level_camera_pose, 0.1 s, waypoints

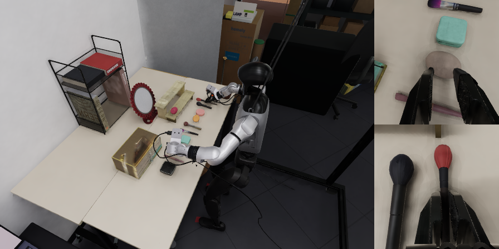R 129 963 1176, -69 67 27, 38 1 93, 9. L -46 908 741, 11 71 70, 99 -1 -14, 23. Camera 974, 0 71 70, 100 0 0
R532741544431567527538501593009 L488727435511571570599499486023

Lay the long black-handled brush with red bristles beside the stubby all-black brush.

R533741545432567528538500592000
